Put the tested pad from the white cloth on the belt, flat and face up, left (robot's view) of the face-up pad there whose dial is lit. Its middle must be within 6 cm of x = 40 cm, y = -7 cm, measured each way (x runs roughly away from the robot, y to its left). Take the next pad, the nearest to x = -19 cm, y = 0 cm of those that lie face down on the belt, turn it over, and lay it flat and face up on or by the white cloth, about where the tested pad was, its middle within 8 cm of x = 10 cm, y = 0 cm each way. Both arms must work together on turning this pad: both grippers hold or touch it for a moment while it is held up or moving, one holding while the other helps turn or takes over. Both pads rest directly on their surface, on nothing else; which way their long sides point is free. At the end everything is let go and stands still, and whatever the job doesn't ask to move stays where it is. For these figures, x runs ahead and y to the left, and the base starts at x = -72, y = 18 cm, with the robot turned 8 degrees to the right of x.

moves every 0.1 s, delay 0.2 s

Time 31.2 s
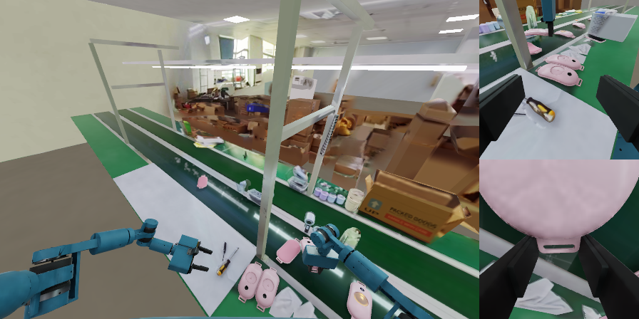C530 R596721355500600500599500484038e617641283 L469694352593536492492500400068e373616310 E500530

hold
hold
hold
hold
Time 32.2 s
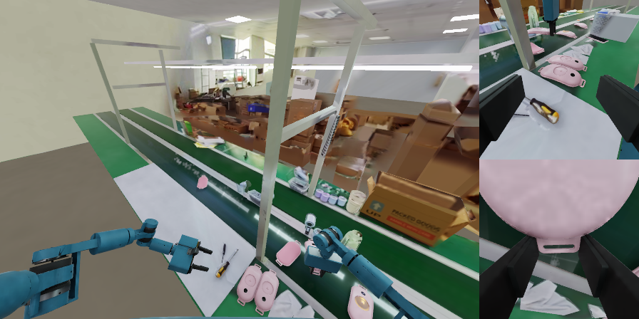C530 R598721352499600500595501470038e618643279 L469694352593536492492500400068e373616310 E500530

R505501487500512500490
R504500487500511500490
R504500487500511500490
R505501487500511500490
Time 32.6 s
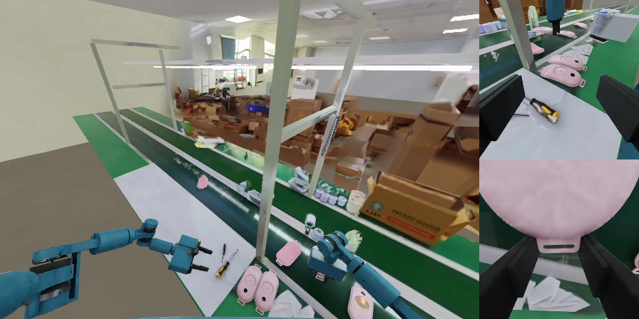C530 R600721346499600500588501453038e619646274 L469694352593536492492500400068e373616310 E500530

R505502487500511500490
R505505488500509500490
R504508489500506501490
R504509489500506500490
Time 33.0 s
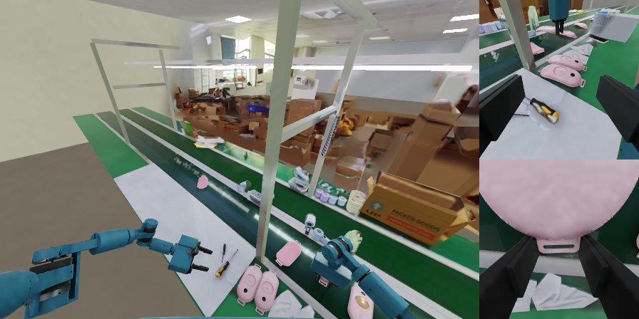C530 R602722341500600500580501440038e620648268 L469694352593536492492500400068e373616310 E500530

R504508490500506500490
R503510492
R502512493
R502513493
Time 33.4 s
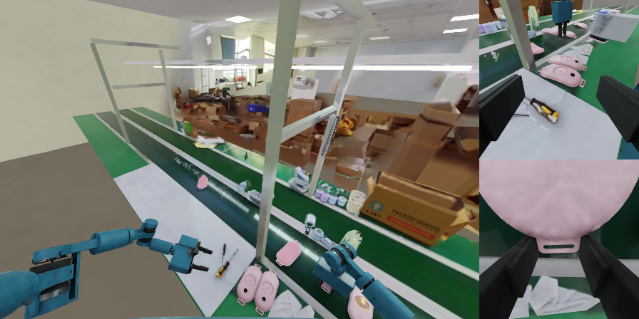C530 R603725337499600501574501433038e620650263 L469694352593536492492500400068e373616310 E500530

R503513493
R502509495
R501508497
R501510498
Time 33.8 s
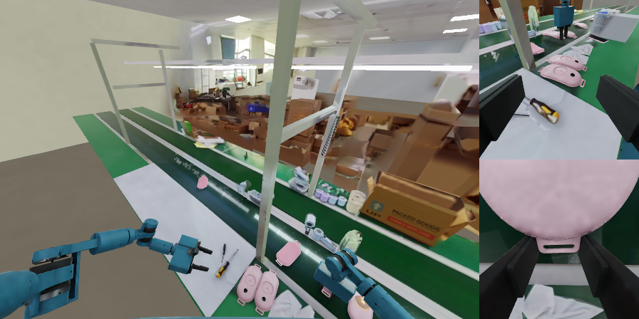C530 R604730335499600501574501433038e620651261 L469694352593536492492500400068e373616310 E500530

R501510498
R500508499
R500504500
hold
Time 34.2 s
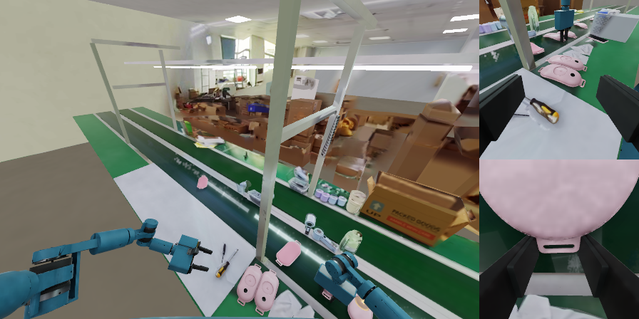C530 R605734334499600501573501432038e620651260 L469694352593536492492500400068e373616310 E500530

R500500500499500500515
R500500500499500500515
R500500500500500500511
hold
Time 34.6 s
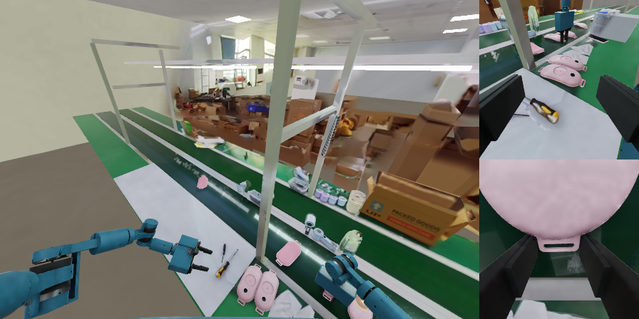C530 R606735334500600500573500432047e620651260 L469694352593536492492500400068e373616310 E500530

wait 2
R500492500
R500484500
R501477500500500500507
R500472500500500500507
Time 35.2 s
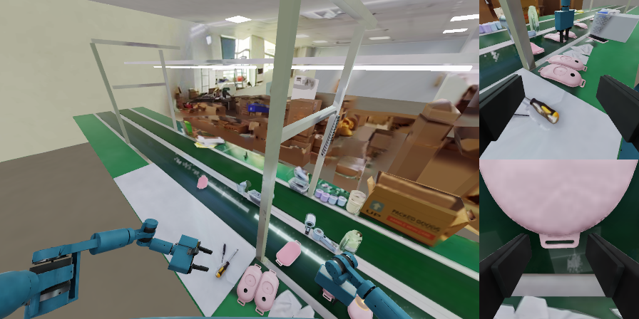C530 R606733334500600500574500433052e620651260 L469694352593536492492500400068e373616310 E500530

R500473501501500500509
R500476501501500500506
R500487500
R500496501
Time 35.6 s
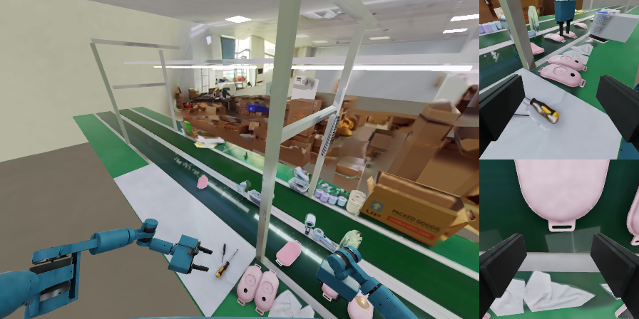C530 R605723333500600500574500433064e622650260 L469694352593536492492500400068e373616310 E500530

hold
hold
R495500503501500499500 L504499498
R490500506502500498500 L509499496
R488499507502500498500 L510499495500501499500
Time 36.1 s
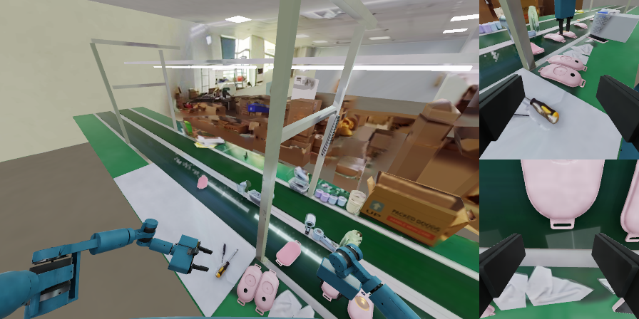C530 R605720334500600501574501433065e622650261 L469694352593536492492500400068e373616310 E500530

R487499507502500498500 L509499496
R487499507503500497500 L510499497e500513490
R487500507503500498500 L510498496500500499500e499516487
R487500507502500498500 L511498495
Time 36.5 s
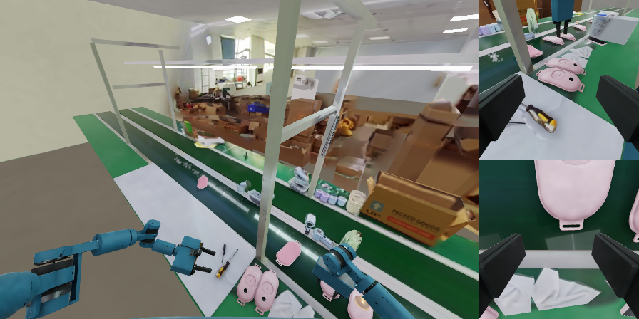C530 R601720337505600504574500432065e618651262 L473695350593536491490500400068e373618308 E500530

R487499507502501498500 L511499495500500499500
R487499507503500498500 L511498495501501499500
R487499506503500498500 L511498496e505513490
R487499506502500497500 L511499495500501499500e505516487
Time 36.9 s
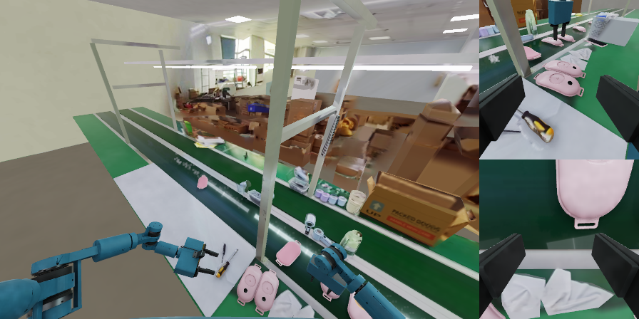C530 R596720340507599508573500432065e615651263 L477694349594534491491500400068e374622305 E500530

R487500507502500497500 L511498496
R490500506 L509499497500500499500
R490499506502500499500 L509499496
R488499507503500498500 L510499495500500499500e505511490
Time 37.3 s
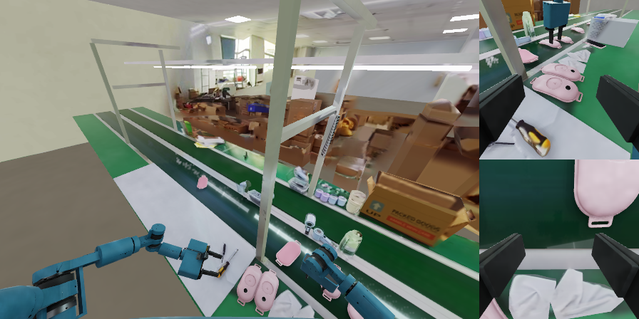C530 R591720342511599511573499432065e610651264 L481694346594533490489501401068e376626302 E500530

R487500507503500498500 L511498495500500498500e507513489
R487500507502500498500 L512498496
R487500507502500497500 L511498495501501499500
R487499507503500497500 L511498495
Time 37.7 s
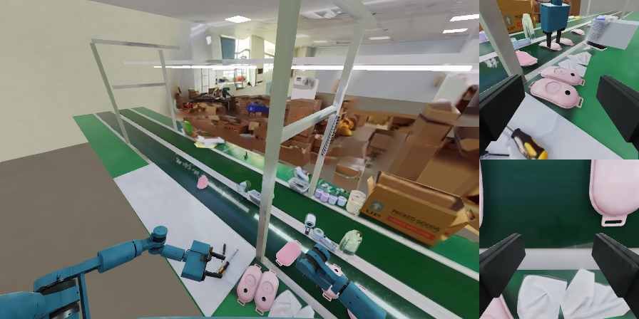C530 R586720345514598514573500432065e606651266 L486693345594532491490501401068e378630299 E500530

R487499507502500498500 L511499496e508508493
R490500505501500499500 L508499496500500499500e507509492
R490500505502500498500 L509498496
R489500506503500498500 L510499496500501499500
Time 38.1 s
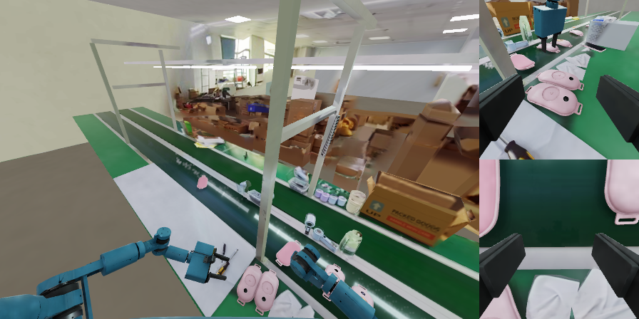C530 R581720348517597517573499432065e602651268 L490693343594531490489502401068e380632298 E500530

R487500507503500498500 L511499495
R487500507502501498500 L512498495500500498500
R486500507502500498500 L511498495e507507493
R487499507503500497500 L511499495501500499500
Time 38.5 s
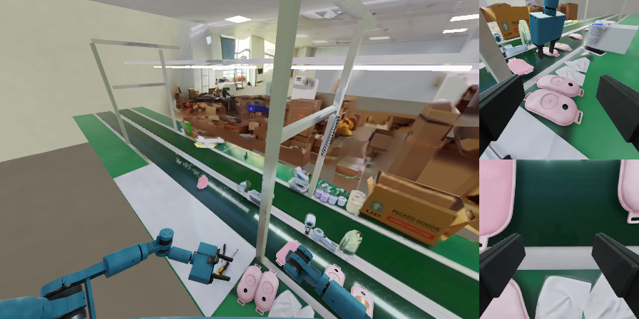C530 R577721350520596521573499431065e598650269 L494692341595529489488503401068e382633297 E500530

R488499507503500497500 L511498496
R489500506 L509499496
R490500506502500499506 L508499496500501499500
R488500507502500498506e495495509 L509498496
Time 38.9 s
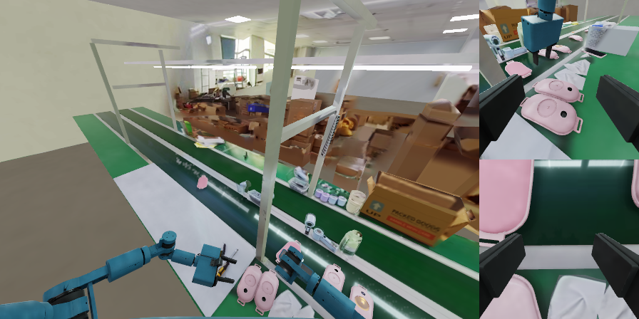C530 R572721353524594524573499431065e593649271 L499692340596528490488504401068e385636295 E500530

R488500506502500498500e495494510 L511498497
R490499507503500497500 L510499496500501499500e509505495
R490500506502500498500 L509499496e509506494
R490500505502500499500 L508498497
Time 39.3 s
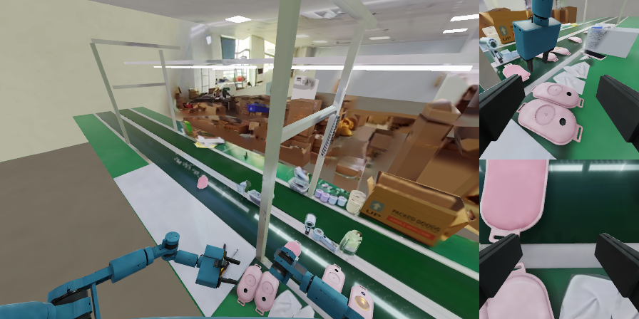C530 R567721356527593527573499431071e590647274 L503691338596527489487504401068e387636295 E500530

R492500505502501498500 L507499497501500499500
R492500504e497494509 L506499497
R492499504501500499500e500494510 L506499498
R495498505 L505500498
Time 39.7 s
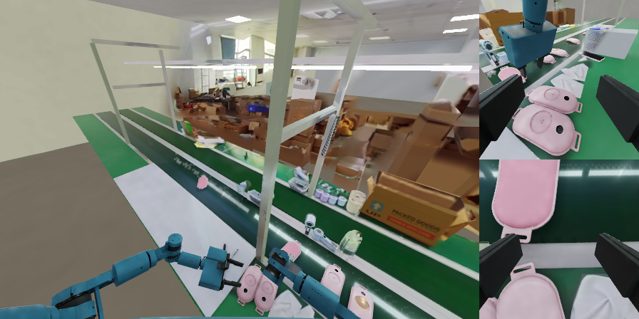C530 R563721358529591529572499431071e586646276 L506691336596526488486505401068e390638294 E500530

R498500503 L503499498
R497500502501500499500 L502499499
R496499503 L503500499
R495500503501500499500 L503500498500500499500
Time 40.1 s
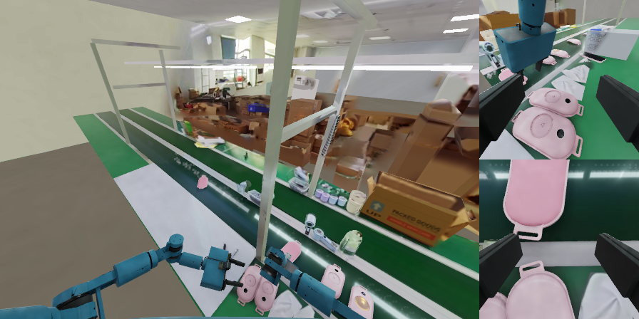C530 R561721359530590531572499431071e585644278 L507690336596525489487505401068e391638293 E500530

R496500503e502496507 L503499498
R496500501e504496508 L503499499
R498498503501500499500 L503499499
R498499502 L502500499
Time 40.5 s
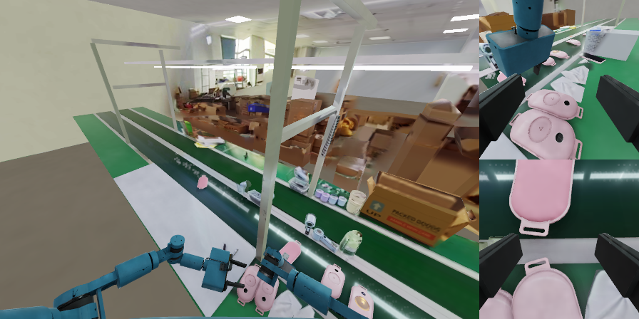C530 R558721360530590532573500431071e584643280 L509690335596525488487506401068e391639293 E500530

R498500502501500499500 L502500500
R498500502 L502499499
R498499501 L502499499
R498499501e504496506
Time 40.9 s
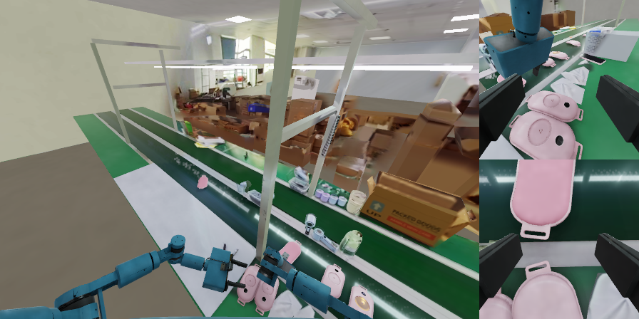C530 R559722361532589532572499431071e584642281 L510690335596524488487506401068e392639293 E500530

R498500501e504496507 L501500499
R499499503501499499500 Le504503497
R498500502 L502500499e505503497
R498500501 L502499500
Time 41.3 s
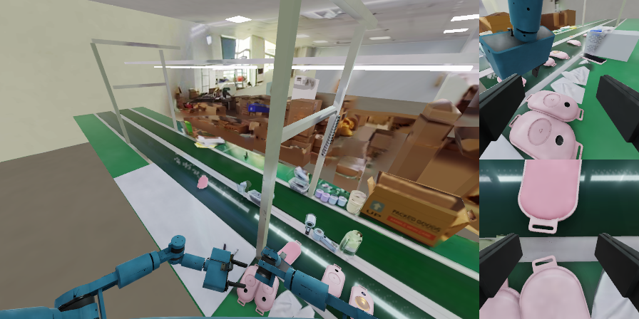C530 R556721361532589533573500431071e583641283 L510691335596525489487506401068e392639293 E500530

R498499501501501499500 L502499500500500499500
R498499501
R497500501e503495507 L502499499
Re506495508
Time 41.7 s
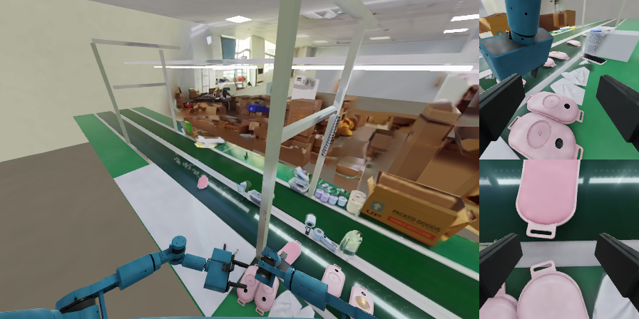C530 R557722362533588533572499431071e583641283 L511690335596524489487506401068e393640292 E500530

R501498502
hold
hold
hold
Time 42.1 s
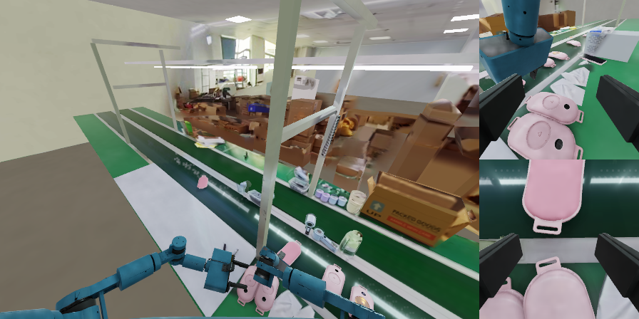C530 R555721362533588534572500431071e583640285 L511690334596524489487506401068e393640292 E500530

R500505503
R501510505
R502511506500501500500
R503511506501502500500
R501511506
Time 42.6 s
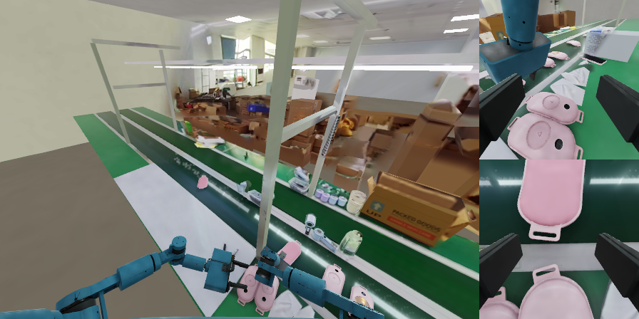C530 R557724364534588534572499430071e582639286 L511690334596524489487506401068e393640292 E500530

R501508504
R502506503e499494507
R503507503e499494507
R504506505
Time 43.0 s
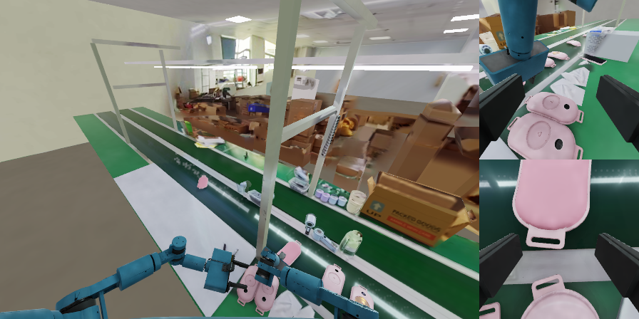C530 R556729366533588534571500430071e579638287 L511690334596524489487506401068e393640292 E500530

R503507503
R502504501
hold
R500500500500501500460
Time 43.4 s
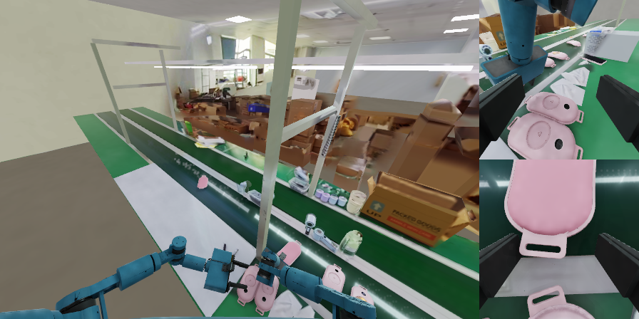C530 R559732367534588534571500429071e578637288 L511690334596524489487506401068e393640292 E500530

R500500500500501500460
R499499501500500500460
R500499500500500500460
R500500500500500500463
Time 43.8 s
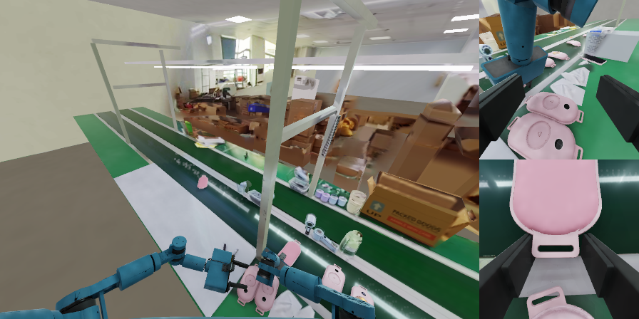C530 R559732367534588534570500429041e578637288 L511690334596524489487506401068e393640292 E500530

R500500500500500500463
R500499500500500500463
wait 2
R502492499
R502485498
R504482496
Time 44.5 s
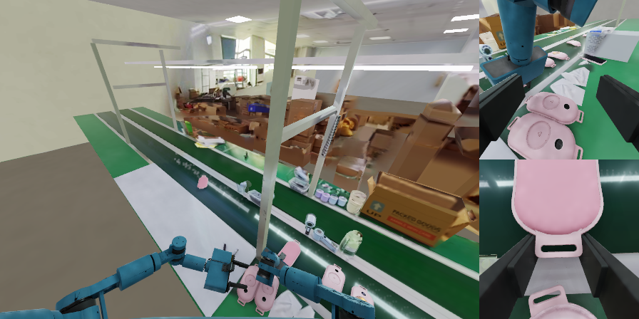C530 R557730367534588534571500429038e579637288 L511690334596524489487506401068e393640292 E500530

R507480494
R510475491e530503502
R513470488e533503501
R513474490
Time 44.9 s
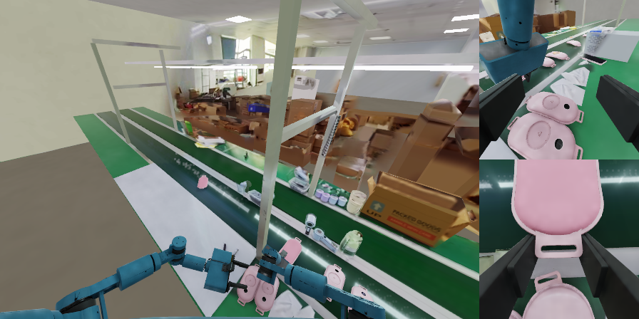C530 R559722365533588534571501429038e586638288 L511690334596524489487506401068e393640292 E500530

R509480492
R504490496
R502498499
R501500500
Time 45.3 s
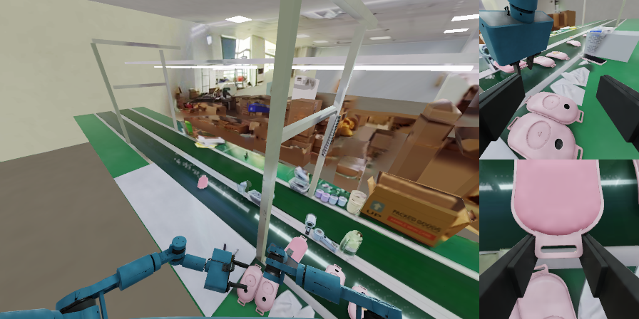C530 R563713361533588534571501429038e595639288 L511690334596524489487506401068e393640292 E500530

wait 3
B497496497
B493492493
B490489491
B488487489
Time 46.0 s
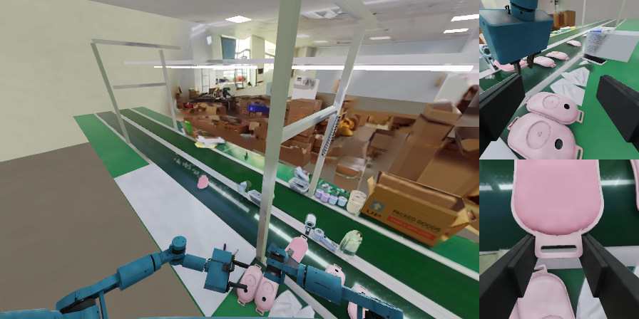C530 R563713361533588534571501429038e596639288 L511690334596524489487506401068e394640292 E500530

B487487488
B487487487
B487487487
B487488487
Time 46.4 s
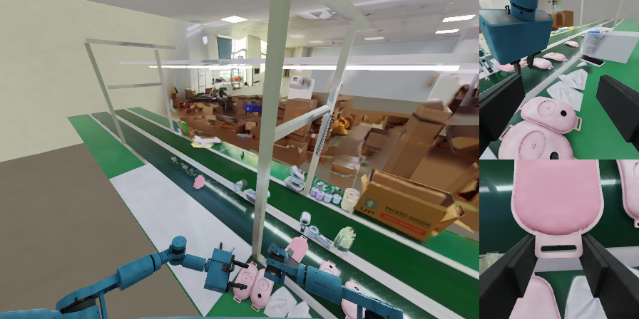C530 R563713361533588534571501429038e596639288 L511690334596524489487506401068e393640292 E500530

B487488487
B487488487
B487488488
B487488488
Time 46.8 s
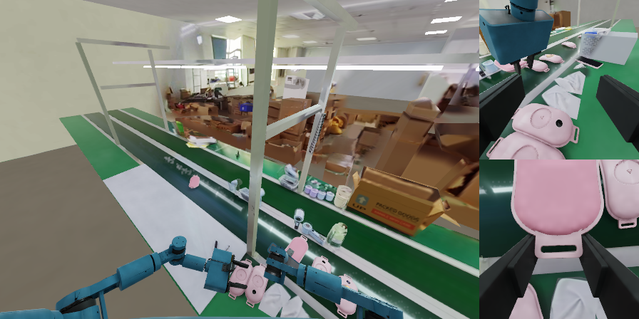C530 R563713361533588534571501429038e596639288 L511690334596524489487506401068e393640292 E500530

B486488487
B486487487
B486487487
B487487487
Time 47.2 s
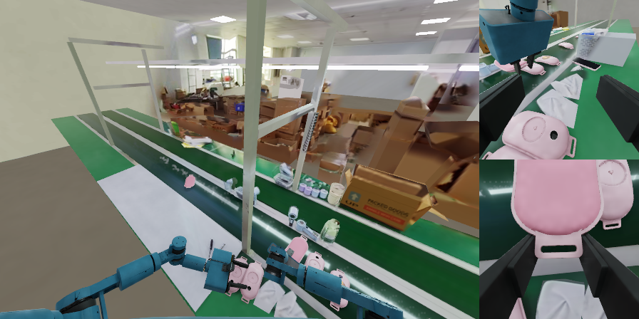C530 R563713361533588534571501429038e596639288 L511690334596524489487506401068e393640292 E500530

B490491491
B494495494
hold
hold
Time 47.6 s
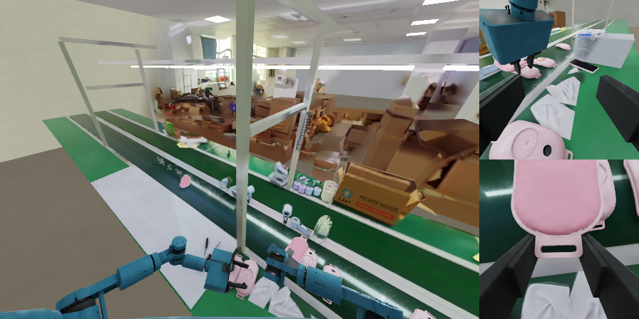C530 R563713361533588534571501429038e596639288 L511690334596524489487506401068e393640292 E500530

hold
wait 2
R498494497498501505490
R495488494497503510490
R495483492496504514490
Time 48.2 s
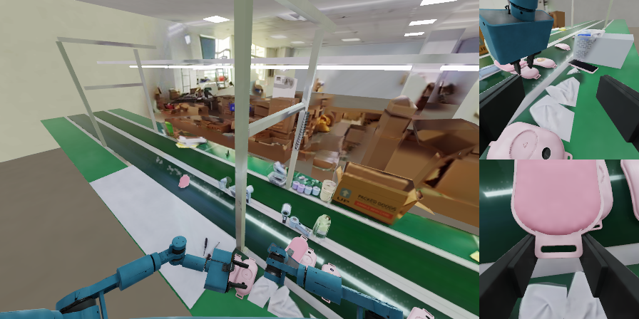C530 R563712360532589534571501429038e597639288 L511690334596524489487506401068e393640292 E500530

R493480490494504516490
R494479491494505517490
R493479491495505517490
R494479490495505517490
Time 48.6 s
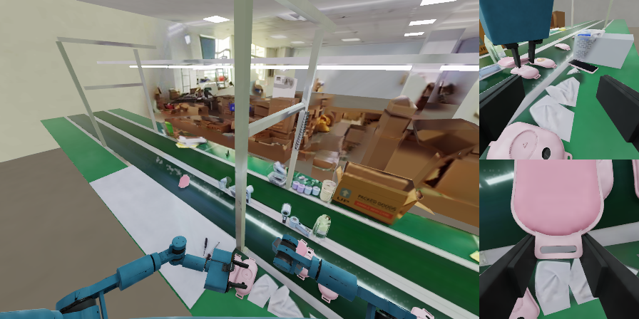C530 R560705357514596525565510425038e604640287 L511690334596524489487506401068e393640292 E500530

R493479490494504517490
R494479490494504517490
R494478491495505517490e509506489
R494478490495505517490e507506488
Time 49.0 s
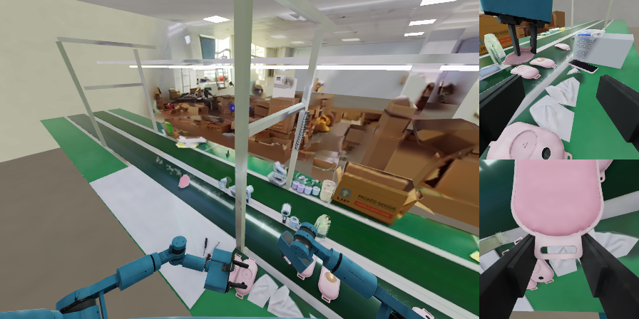C530 R557696353491598517556519419038e611641285 L511690334596524489487506401068e393640292 E500530

R492479489494505518490
R493479490494505517490
R493478491495505517490
R493478490495505517490
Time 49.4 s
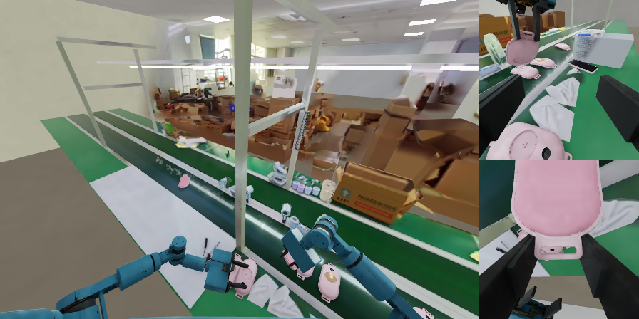C530 R553687348466594510544525414038e615643280 L511690334596524489487506401068e393640292 E500530

R493479490494505517490
R493481490494504518490
R493482490494504518490
R494483490494505517490
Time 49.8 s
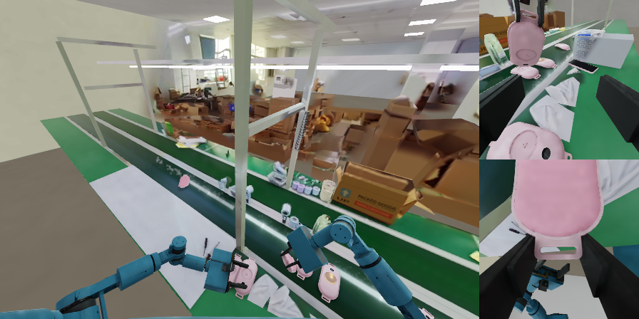C530 R550678344444583506531528409038e617645276 L511690334596524489487506401068e393640292 E500530

R494483490494505517490
R493484490495505517490
R493484490495505517490
R493483489494505517490
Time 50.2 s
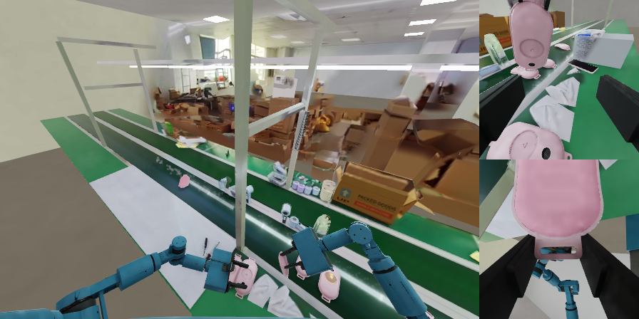C530 R547670340425566504517526405039e618648269 L511690334596524489487506401068e393640292 E500530

R494483490494504517490
R493483490494504517490
R493483490494505517490e487509479
R493483489494505518490
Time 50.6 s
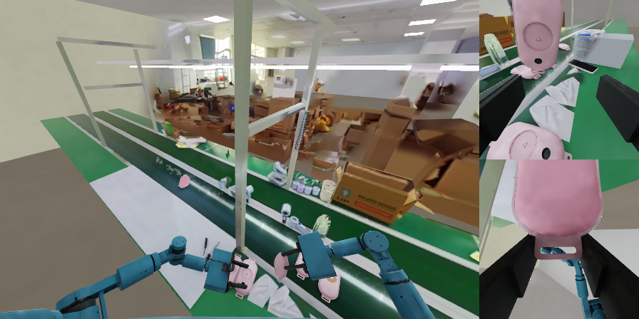C530 R545663335411545505505521402039e617652261 L511690334596524489487506401068e393640292 E500530

R493483489494505518490
R493483490494504517490
R493483490494504517490
R495487493495504513490
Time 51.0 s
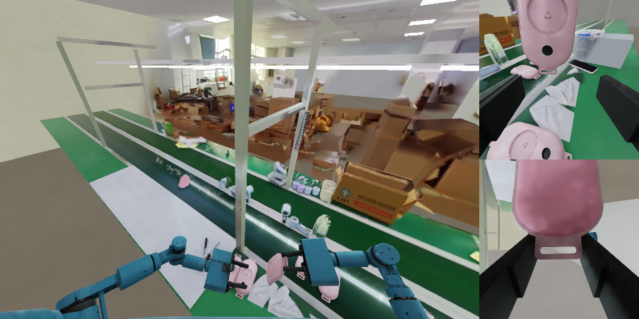C530 R542656331403521509493512401039e612655252 L511690334596524489487506401068e393640292 E500530

R497491494497503509490
R498495497499501504490
hold
hold
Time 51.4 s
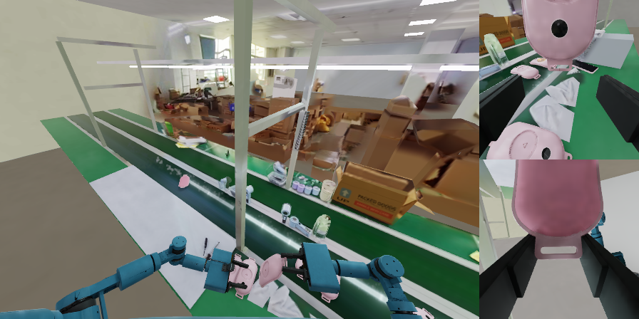C530 R540651328401506513487505401039e607657245 L511690334596524489487506401068e393640292 E500530

hold
L505501499500500500493
L510503498500500499493
L512503498
L510502499
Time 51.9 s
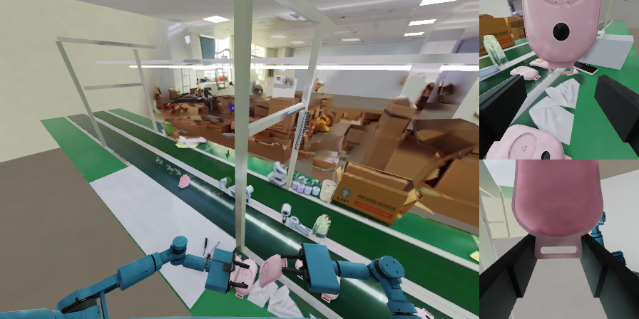C530 R540651328401505513487505401039e607657245 L513690334597523488487506401064e395640292 E500530

L509501499
L508501498499500500500
L508501498
L507502499
